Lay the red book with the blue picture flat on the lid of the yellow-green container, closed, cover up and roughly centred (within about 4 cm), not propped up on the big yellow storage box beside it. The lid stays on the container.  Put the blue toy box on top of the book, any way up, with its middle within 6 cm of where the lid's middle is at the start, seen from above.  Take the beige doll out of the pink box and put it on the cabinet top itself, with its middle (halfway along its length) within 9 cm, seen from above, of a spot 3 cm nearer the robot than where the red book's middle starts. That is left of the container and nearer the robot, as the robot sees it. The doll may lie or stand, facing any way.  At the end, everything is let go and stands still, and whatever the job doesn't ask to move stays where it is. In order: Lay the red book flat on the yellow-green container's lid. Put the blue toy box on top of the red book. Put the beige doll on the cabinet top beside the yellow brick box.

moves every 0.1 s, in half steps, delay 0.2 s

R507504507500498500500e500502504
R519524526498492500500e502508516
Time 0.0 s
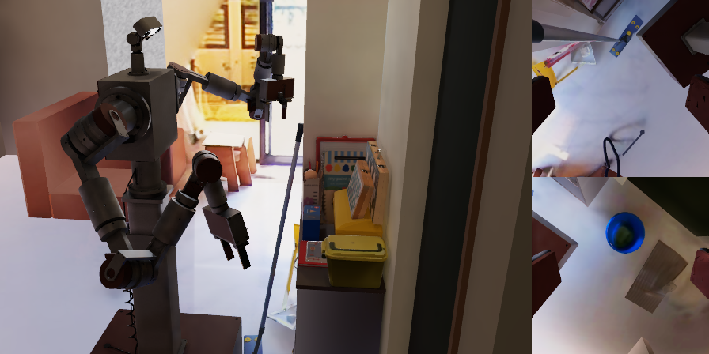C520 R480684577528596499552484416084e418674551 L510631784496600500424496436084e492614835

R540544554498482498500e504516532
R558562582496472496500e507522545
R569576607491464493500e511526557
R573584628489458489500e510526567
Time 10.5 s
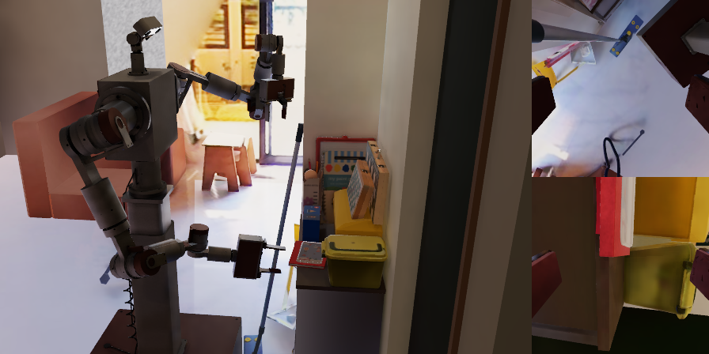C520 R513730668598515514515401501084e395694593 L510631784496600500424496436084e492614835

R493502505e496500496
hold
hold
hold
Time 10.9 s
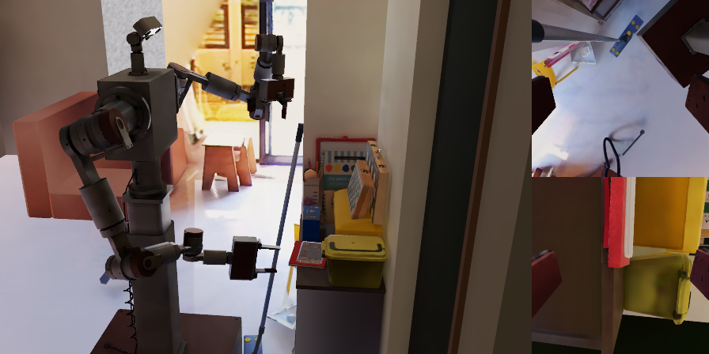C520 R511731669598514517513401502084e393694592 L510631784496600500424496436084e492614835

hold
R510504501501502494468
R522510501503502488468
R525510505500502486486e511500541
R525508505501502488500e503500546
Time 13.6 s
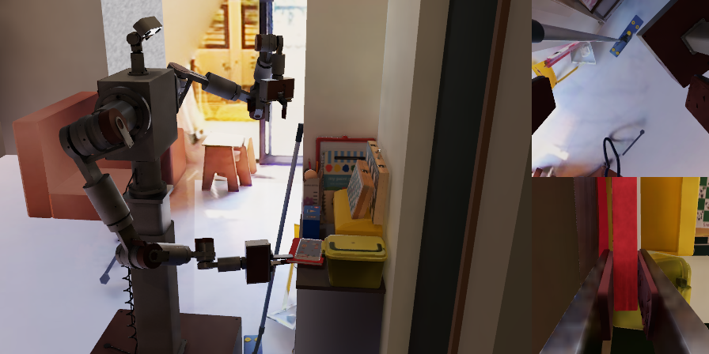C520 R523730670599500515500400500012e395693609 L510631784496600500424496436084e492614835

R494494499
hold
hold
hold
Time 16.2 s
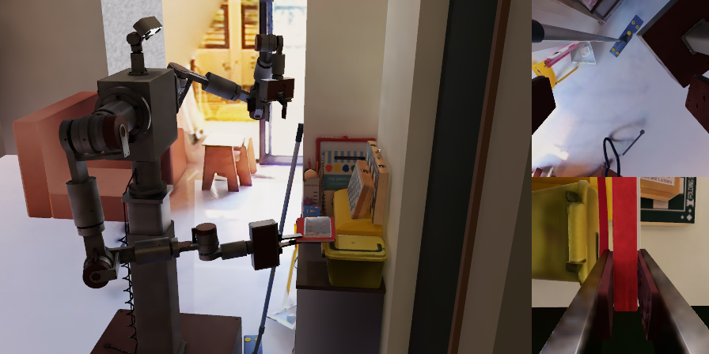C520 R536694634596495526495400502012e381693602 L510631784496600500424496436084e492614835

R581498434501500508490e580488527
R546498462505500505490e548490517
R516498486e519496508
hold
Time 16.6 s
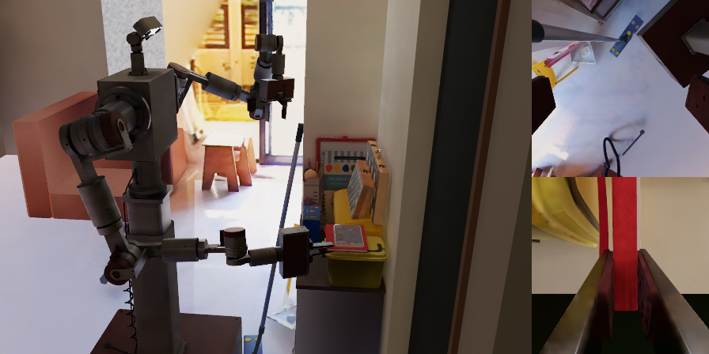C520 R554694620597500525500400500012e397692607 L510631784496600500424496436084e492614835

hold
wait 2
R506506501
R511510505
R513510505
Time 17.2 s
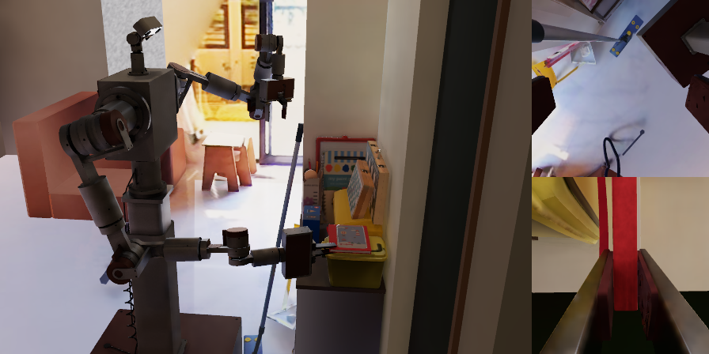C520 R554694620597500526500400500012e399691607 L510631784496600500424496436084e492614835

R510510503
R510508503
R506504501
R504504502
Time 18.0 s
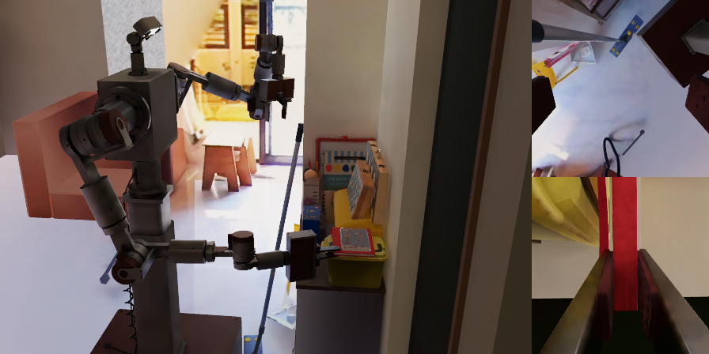C520 R558698621597500526500400501012e402691605 L510631784496600500424496436084e492614835

R504506502
R504506502
R504504502
R502502500
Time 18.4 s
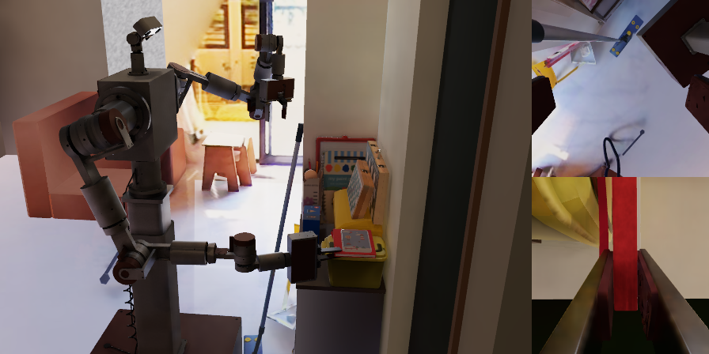C520 R558699622597500526500400501012e403691605 L510631784496600500424496436084e492614835

R500504500
R500506500
R500506500
R500504500
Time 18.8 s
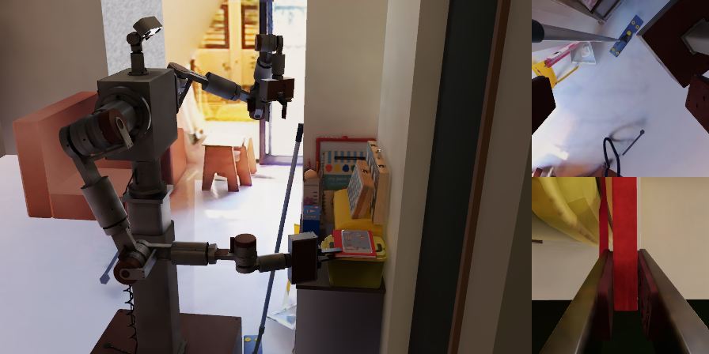C520 R559700622597500526500400501012e403691605 L510631784496600500424496436084e492614835

R500504500
R502504500
R502504500
R500504500
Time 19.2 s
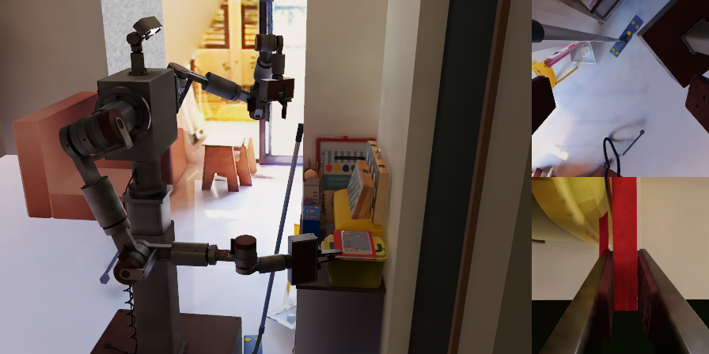C520 R559701622597500526500400501012e403691605 L510631784496600500424496436084e492614835

R500506500
R500504500
R500502500500498500523
R500502500500498500523
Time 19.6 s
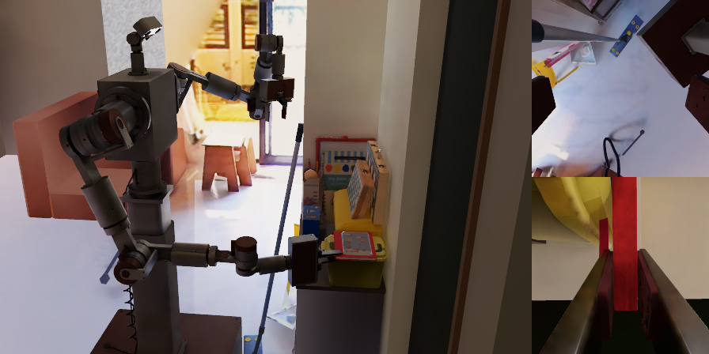C520 R559701622597500526500400500012e404691604 L510631784496600500424496436084e492614835

R500500500500500500515
hold
hold
hold
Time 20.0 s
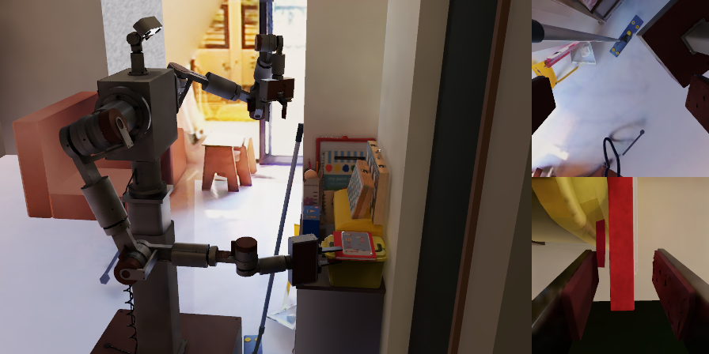C520 R559701622596499526499400500034e401691605 L510631784496600500424496436084e492614835

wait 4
R484500498e485502506
R443500493502498500500e444508519
R397502482e403510533
R371504467e380504540
R377508462500502502500e388498537
R416508472498502502500e424494525
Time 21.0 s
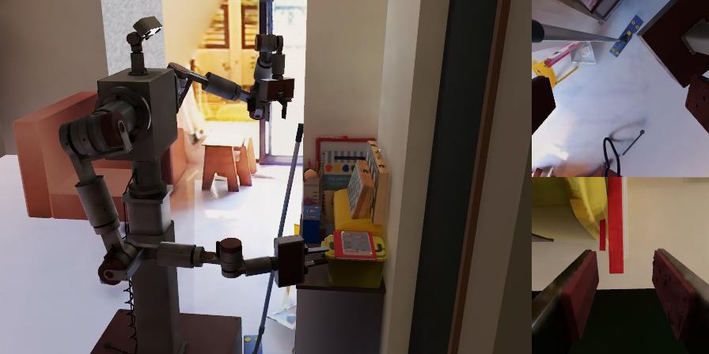C520 R541700617596498527498400499034e389692609 L510631784496600500424496436084e492614835

R464506488e469496512
R492504497
hold
hold
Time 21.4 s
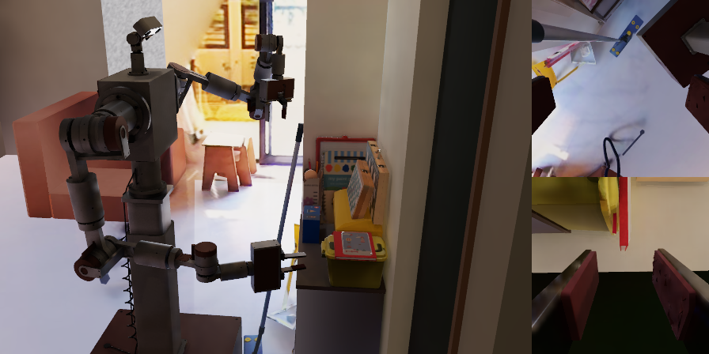C520 R530701614597500526500400500034e377691613 L510631784496600500424496436084e492614835

hold
L491522475502514500500e506516481
L472562429506542499500e516548444
L464570418504548500500e514556434
L481536456502524500500e506530465
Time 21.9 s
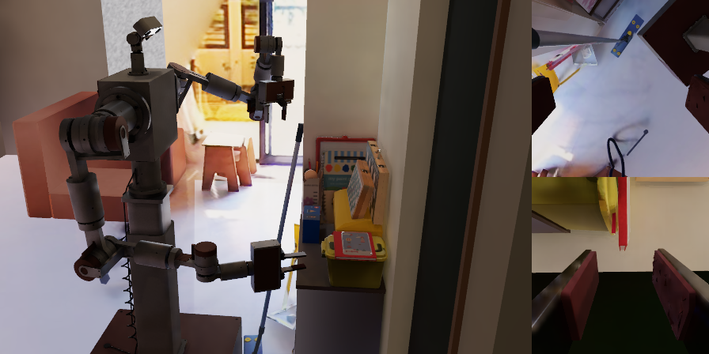C520 R530701614597500526500400500034e377691613 L508637778497600502415498447084e493617832

L495508491
hold
hold
hold
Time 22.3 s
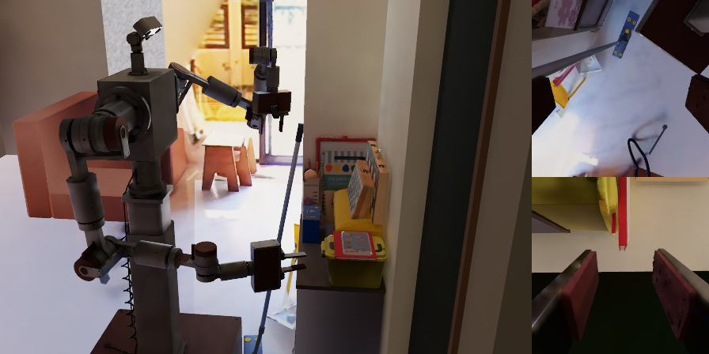C520 R530701614597500526500400500034e377691613 L505642772497600503410499457084e495622824

L505504493498502502500e500502498
L515514472496504504500e502508486
L528530446493506507500e506514469
L541548423491510509500e509520457
L552564407489512509500e510524445
L560580396491514507500e508528433
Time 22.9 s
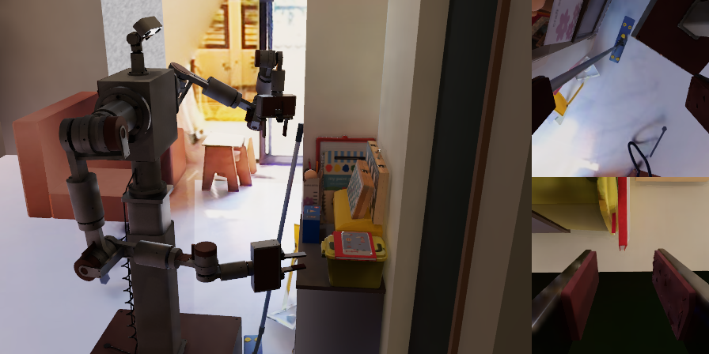C520 R530701614597500526500400500034e377691613 L511647762493600499408493462084e496624819

L566596394495518505500e507528423
L569610397496520500500e503530419
L568620406500522496500e498530418
L565624418505526493500e496526418
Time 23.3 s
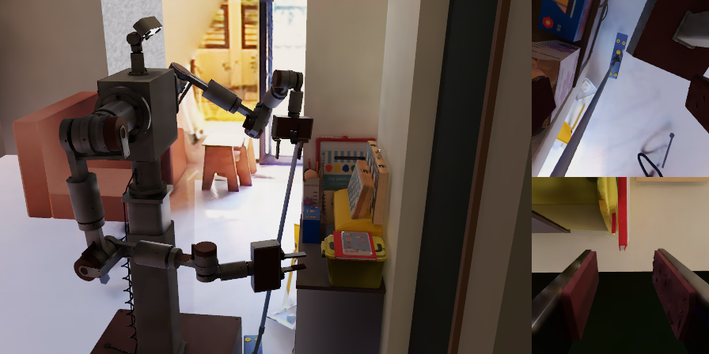C520 R530701614597500526500400500034e377691613 L526667740489599495404488475084e497630804

L559620433507528491500e495522420
L550610446509528489500e491520426
L542596459511526489500e490516435
L533576472511524491500e490512445
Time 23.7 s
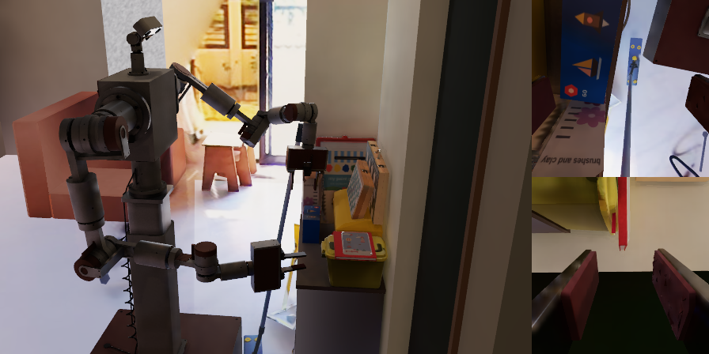C520 R530701614597500526500400500034e377691613 L539693726495600502400495496085e496635789

L522554481509520493500e491510459
L513532488505512495500e495506474
L504512496e499502490
hold
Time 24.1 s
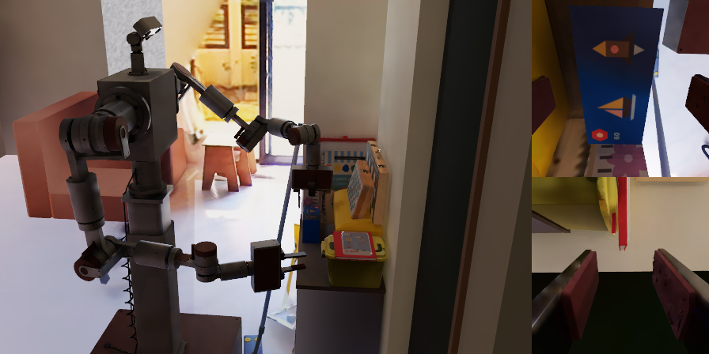C520 R530701614597500526500400500034e377691613 L545705722502600509400501510085e495637780

hold
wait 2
L502512500
L502524502
L502526502
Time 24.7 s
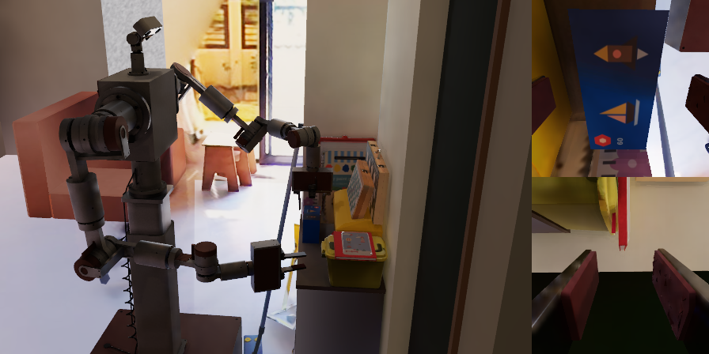C520 R530701614597500526500400500034e377691613 L545706722502600509401501510085e494638779

L502526502e482528484
L500526502e480530482
L496528498
L500524500
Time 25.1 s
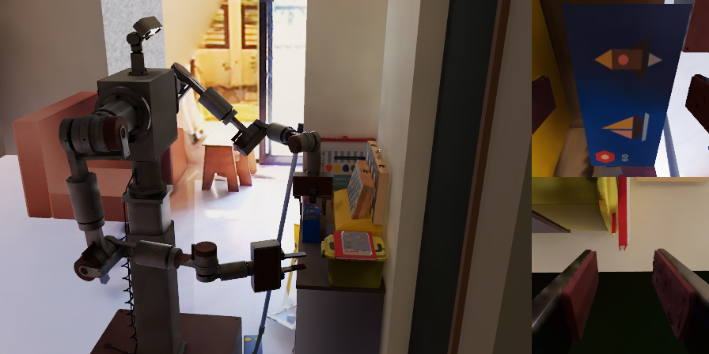C520 R530701614597500526500400500034e377691613 L545712722502600509401501510085e492641778

L500520500
L500518500
L500518500e491514489
L500512500e490512487
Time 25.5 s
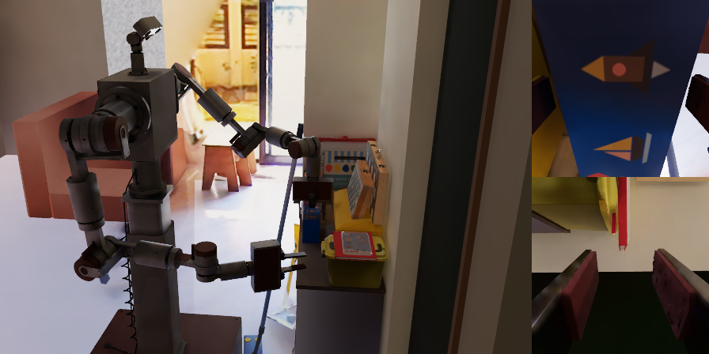C520 R530701614597500526500400500034e377691613 L545716722502600509401501510085e490644776

L498504498500500502460
L500500500500500500460
L500500500500500500460
L500500500500500500460
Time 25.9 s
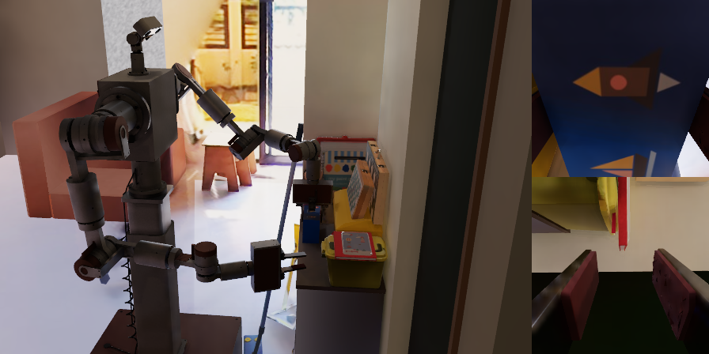C520 R530701614597500526500400500034e377691613 L545718722502600509401501511058e489645775

L500500500500500500460
L500500500500500500460
L500488496
L499476494
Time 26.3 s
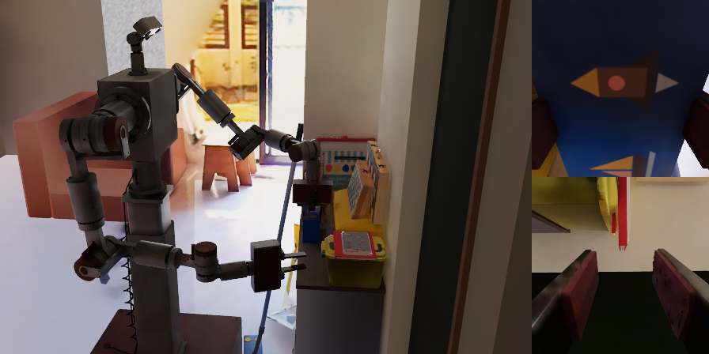C520 R530701614597500526500400500034e377691613 L545718722502600509401501511058e489645775

L502472496
L501472494
L501474494
L500486496
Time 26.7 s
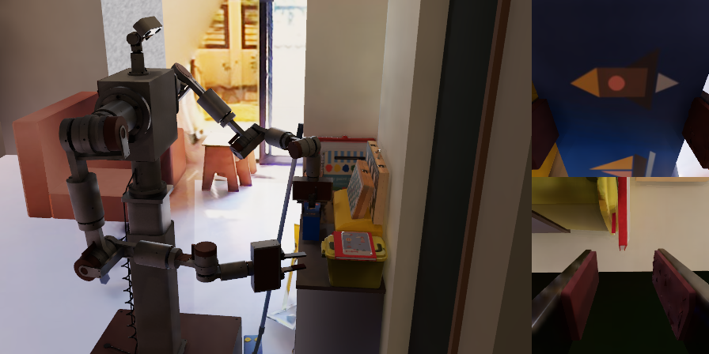C520 R530701614597500526500400500034e377691613 L545713721502600509401501511058e490644775

L500496500
hold
hold
L499494474488496499490e498502504
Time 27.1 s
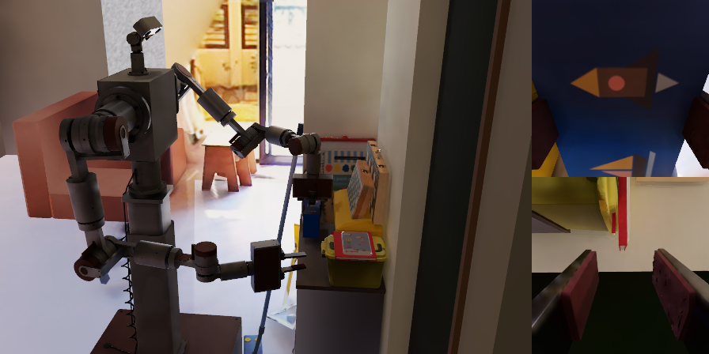C520 R530701614597500526500400500034e377691613 L545711721502600509401501511058e490644775

L499470407456486499490e496512517
L504422343422474501490e491522529
L511358321400466504490e489528540
L516308345396464506490e485530544
L518304397412470506490e486526538
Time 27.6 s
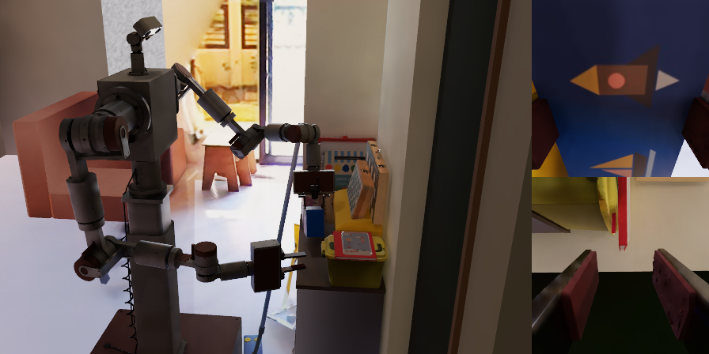C520 R530701614597500526500400500034e377691613 L545694691504591458400500492058e489646779

L512364450444482504490e491516523
L504446485478494503490e497506508
L502492498
hold
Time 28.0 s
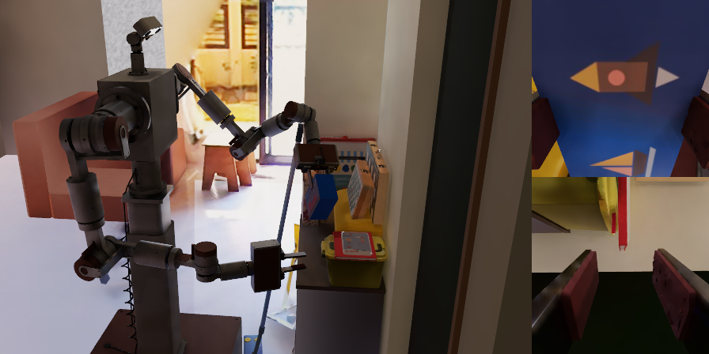C520 R530701614597500526500400500034e377691613 L548665677509565424403490480058e487650785

hold
hold
L501500494e498502498
L505500477492500497490e493508493
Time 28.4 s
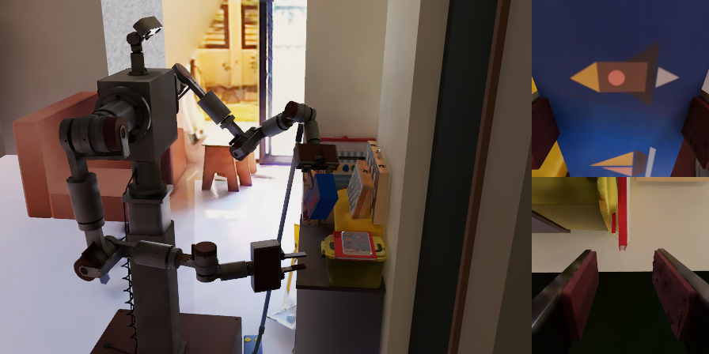C520 R530701614597500526500400500034e377691613 L548666677509565424403490479058e487651785

L511500456481500494490e486518487
L515502440475498493490e482524480
L520502431471494491490e475528473
L526502429469492490490e470532469
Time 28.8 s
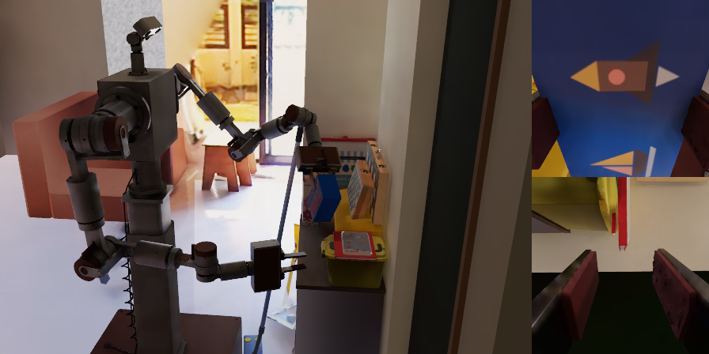C520 R530701614597500526500400500034e377691613 L550665669512555417402492480058e484653782

L532504430468488488490e468532465
L535506438468484486490e464532466
L536510447470480485490e462532466
L538514459474478487490e462530466
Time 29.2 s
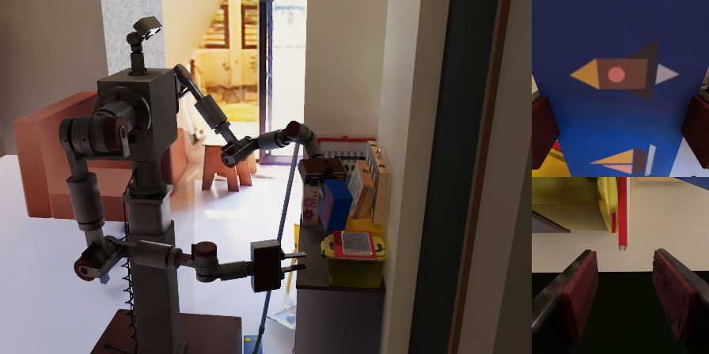C520 R530701614597500526500400500034e377691613 L557666654524532409404497473058e478660776

L537518472479476488490e464526468
L532520482481476490490e468522471
L525520491487480491490e473518477
L518516496491486495490e480512482
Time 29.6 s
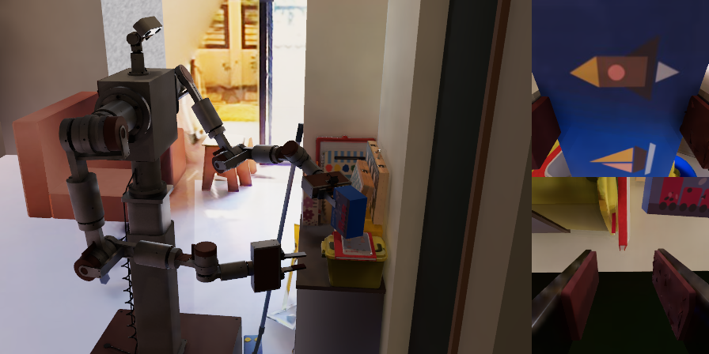C520 R530701614597500526500400500034e377691613 L566670648542514410410501457058e472665769

L510510499496492496490e489506489
L504504500e496502496
hold
hold
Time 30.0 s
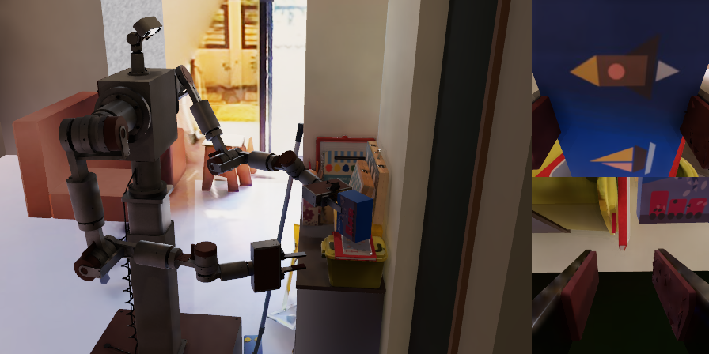C520 R530701614597500526500400500034e377691613 L568672647549509413413502451058e468667767

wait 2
L502504500
L504508500
L504508500
L504506500498498502490e521490522
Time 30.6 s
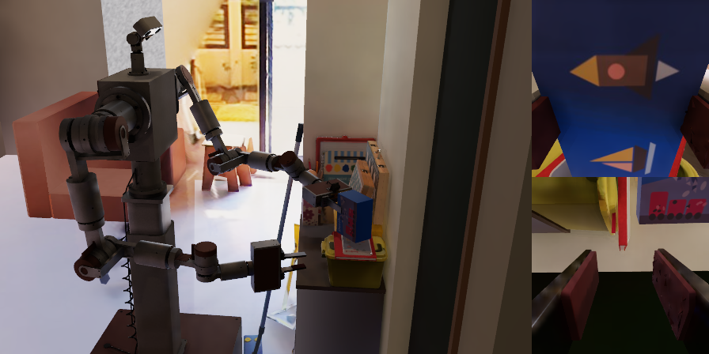C520 R530701614597500526500400500034e377691613 L568674647549509413413501451058e469667767

L504506500e525486525
L504506502
L502506502
L502506500
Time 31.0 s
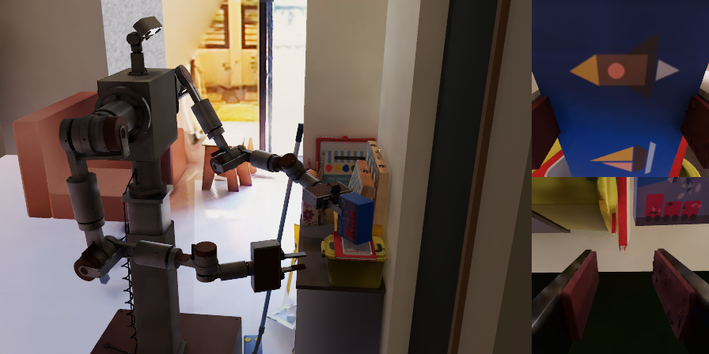C520 R530701614597500526500400500034e377691613 L569675647549509414413500450059e472665770

L502504500e518488514
L502504500e520486516
L502504502
L500504500
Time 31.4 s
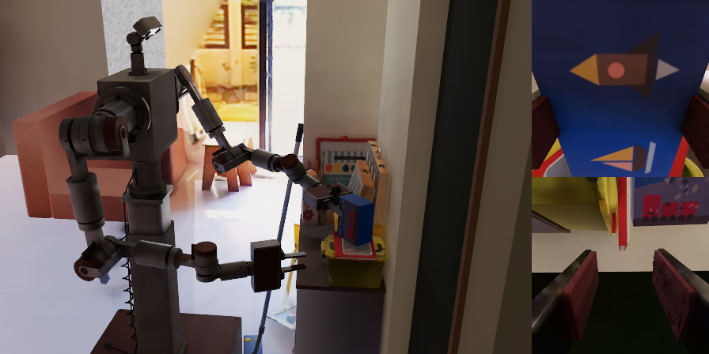C520 R530701614597500526500400500034e377691613 L569675647549509413413500450059e474664771

L500506500
L500504500
L500504500e509492507
L500506500e511492509
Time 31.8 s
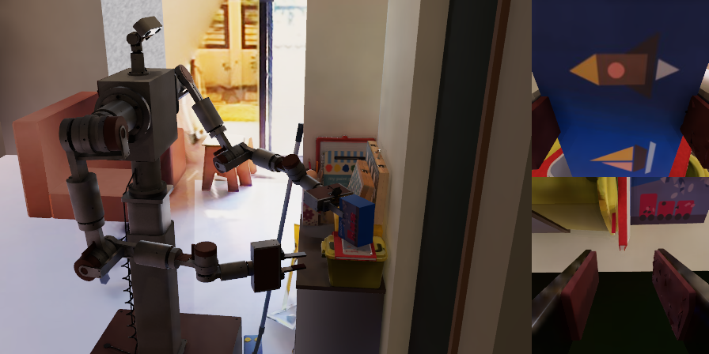C520 R530701614597500526500400500034e377691613 L570676647550509414413501450059e475663772

L502504502
L502504502
L500502500500500500526
L500500498500500500526
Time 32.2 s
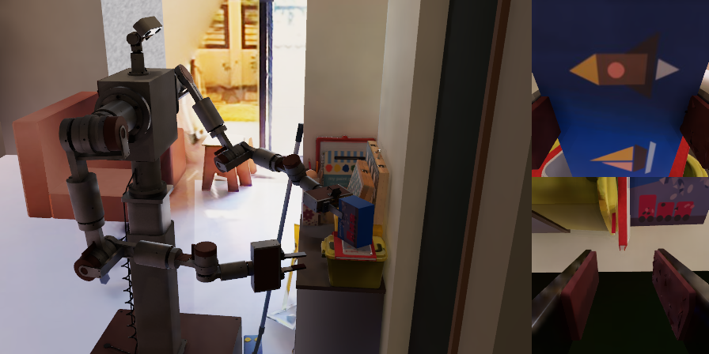C520 R530701614597500526500400500034e377691613 L570677648550508414413501450058e475662772

L500500500500500500520
hold
hold
hold
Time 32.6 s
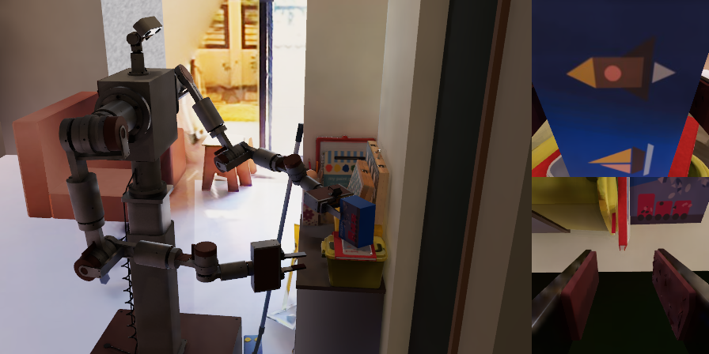C520 R530701614597500526500400500034e377691613 L570677647550508414413500450083e475662772

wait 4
L500498500e500500502
L498494504e501502506
L495488511500502498500e500504514
L494486515502504498500e500506520
L492480519e501506524
L489476523502504498500e500508530
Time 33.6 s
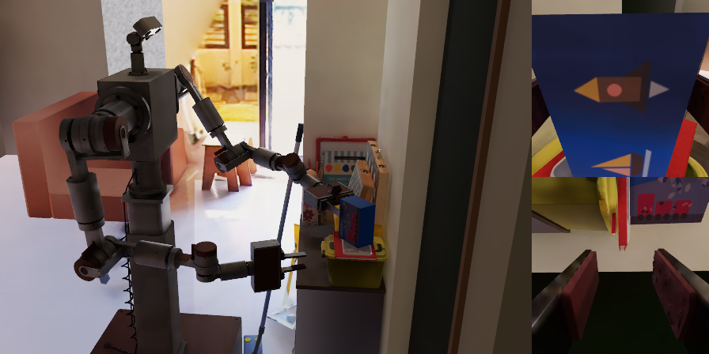C520 R530701614597500526500400500034e377691613 L569674649549508413413500451083e475663775

L487476526502504498500e498508534
L485474528502504500500e498508536
L483472530e496508539
L484470534e497508541
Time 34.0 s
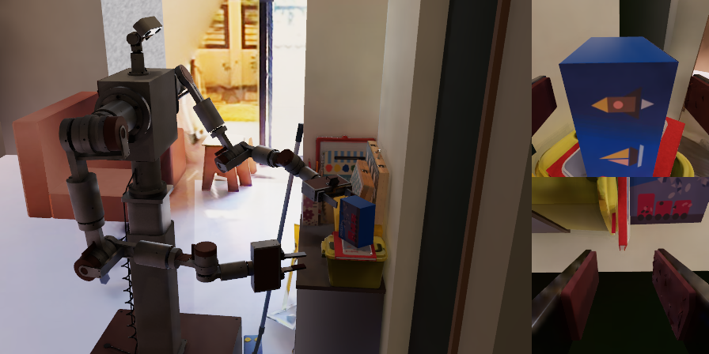C520 R530701614597500526500400500034e377691613 L566668654546508412411501454083e475665781

L482470534e497508541
L482468534504498500500e497506541
L484468534e496506537
L484470532502498496500e494506535
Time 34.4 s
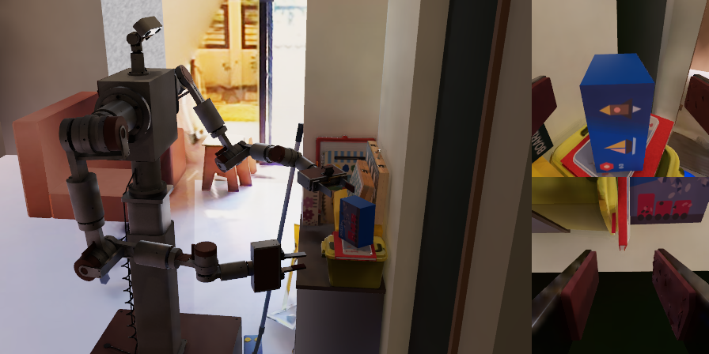C520 R530701614597500526500400500034e377691613 L562661661546509412411500454083e474666789

L483470528498496500500e496504533
L485472526e495502529
L488478521502498498500e497502523
L492482515500496498500e498502516
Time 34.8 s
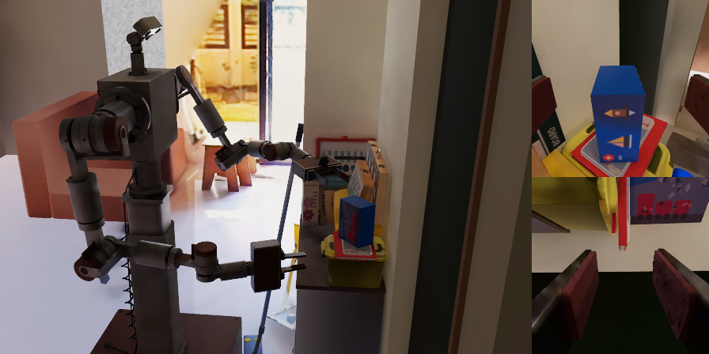C520 R530701614597500526500400500034e377691613 L559654667548508413412501452083e473667796

L495490509e497500510
L496498504e498500504
hold
hold
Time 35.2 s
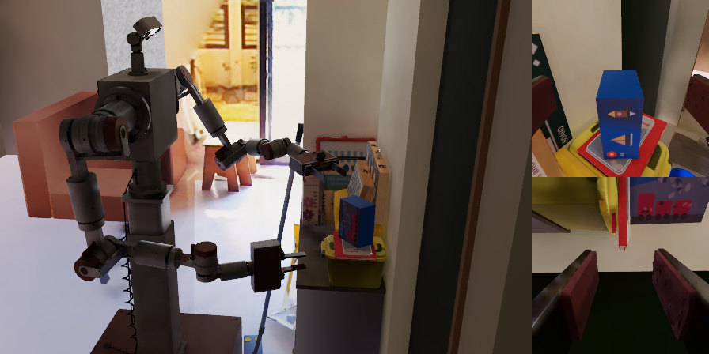C520 R530701614597500526500400500034e377691613 L558652669549508413413501451083e473667799

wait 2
L500502500e502498500
L498506498502500502500e500502496
L496510498508498503500e495506489
L496514500511494505500e490510483
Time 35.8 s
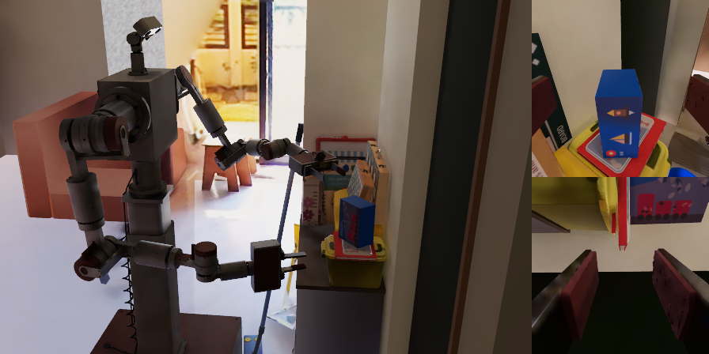C520 R530701614597500526500400500034e377691613 L557653669549509413413502451083e473668798

L496518504513490505500e488512479
L497522510517488506500e485514476
L500520518519486508500e482516470
L505520530517480508500e478518468
